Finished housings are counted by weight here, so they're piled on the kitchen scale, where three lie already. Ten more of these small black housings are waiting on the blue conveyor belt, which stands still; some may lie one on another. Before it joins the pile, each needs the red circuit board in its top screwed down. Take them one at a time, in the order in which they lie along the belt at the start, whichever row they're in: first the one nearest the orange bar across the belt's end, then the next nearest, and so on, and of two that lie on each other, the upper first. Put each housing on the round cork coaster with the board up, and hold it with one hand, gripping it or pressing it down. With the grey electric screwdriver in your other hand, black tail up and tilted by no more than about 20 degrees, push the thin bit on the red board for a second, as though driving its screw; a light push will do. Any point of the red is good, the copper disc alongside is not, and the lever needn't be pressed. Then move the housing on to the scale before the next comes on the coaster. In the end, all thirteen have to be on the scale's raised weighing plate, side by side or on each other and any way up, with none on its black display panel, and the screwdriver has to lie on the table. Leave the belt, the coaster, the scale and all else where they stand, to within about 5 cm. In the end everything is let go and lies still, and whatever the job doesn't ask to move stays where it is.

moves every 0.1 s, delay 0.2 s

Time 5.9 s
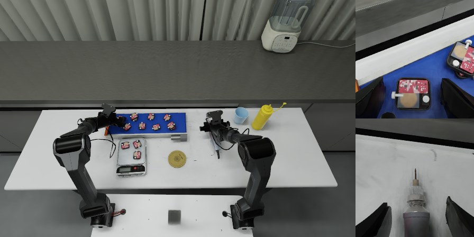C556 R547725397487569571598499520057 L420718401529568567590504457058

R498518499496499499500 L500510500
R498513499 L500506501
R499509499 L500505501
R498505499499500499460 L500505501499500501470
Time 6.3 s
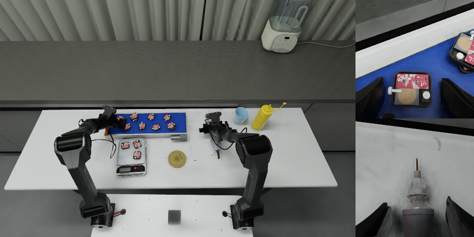C556 R546730397487572568598499520057 L420720401529569566590503457058

R498504499499500499460 L500505501499500501470
R498504499499500499467 L499504501499500501483
R498505499499500500477 L499504500499500501489
R497504499499499500477 L499504499499500501489
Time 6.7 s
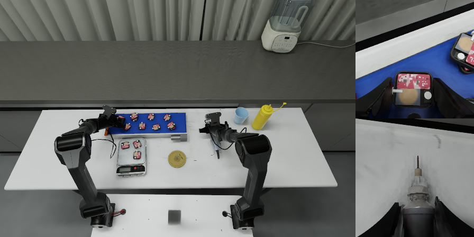C556 R547730397488572568598498520033 L420720401529569566590503457040

R498504499499499500477 L499504499499500501489
R498496499501499500490 L499495499501500501490
R499488499502500501490 L499487499503500502490
R500478499504500501490 L499478499505500502490
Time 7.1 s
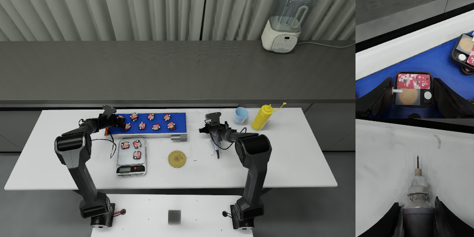C556 R547730397487572568598498520033 L420720401529569566590503457040

R500469499506500502490 L500469499507500503490
R500470500507500502490 L502472499506501502490
R499474503506500501490 L502480499504501501490
R499481503505500501490 L502488499
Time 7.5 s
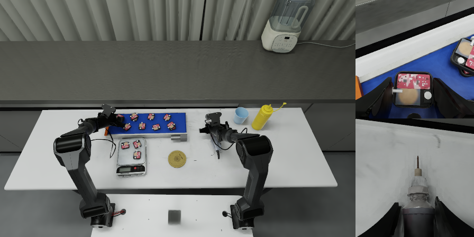C556 R547727396487571569598499520033 L419715401527567569590507458040

R499483503505500501490 L502491499
R500483504505500501490 L502490499
R500483504505500501490 L502490499
R500486504504500501490 L502492499
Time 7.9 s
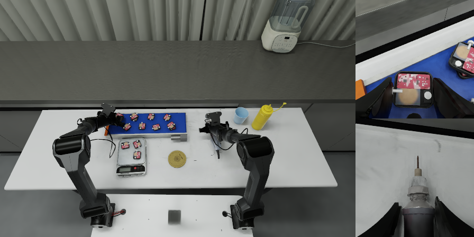C556 R546726395487571569598499520033 L419714401527567569590508457040

R500491503503500501490 L501496499
R500495502 L501498499
R501498502
hold
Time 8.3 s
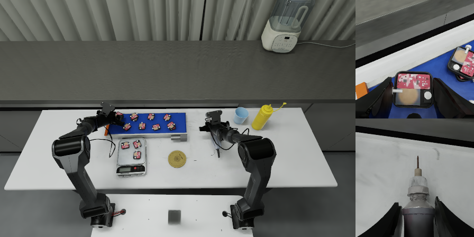C556 R546722396486569571598499520033 L419712401527566570590509457040

hold
hold
hold
hold
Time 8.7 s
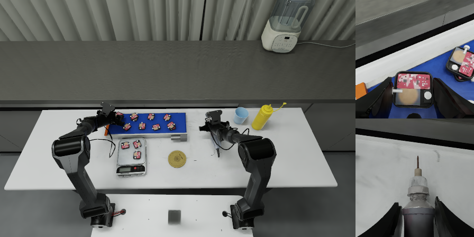C556 R546722397486568572598499521033 L420712401527566570590508457040

hold
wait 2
R498495497498506506490 L508495495500502500490
R496490494496511512490 L516490489500503500490
R493488489492513515490 L524488485499505500490
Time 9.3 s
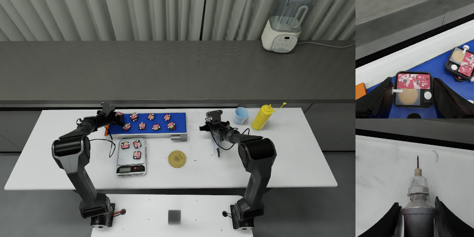C556 R546722397486568572598499520033 L420712401527566570590508457040

R490490484490513516490 L528489483498506500490
R488494481485511514490 L529494481497506500490
R486495481482510513490 L528498480496506501490
R486495480480511514490 L528502480495505502490
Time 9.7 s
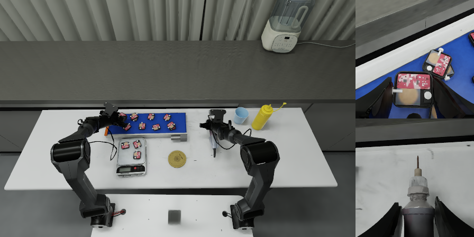C556 R546718393486571569599516504033 L428707395532567567587508451040

R486495480480511514490 L528504481494505502490
R486495480481511514490 L527506481494504503490
R485496479480512515490 L524507482494502504490
R485496478480512516490 L523508483495501506490
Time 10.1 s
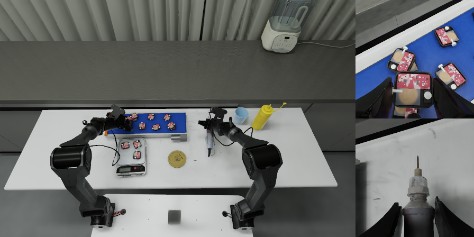C556 R542716388483581557595529488033 L439707388537571561582505444040

R484497477480512517490 L521508484496500507490
R484497476480512518490 L520508485497500509490
R485497476480512518490 L519509487499499510490
R486497475480512519490 L518509488502499511490
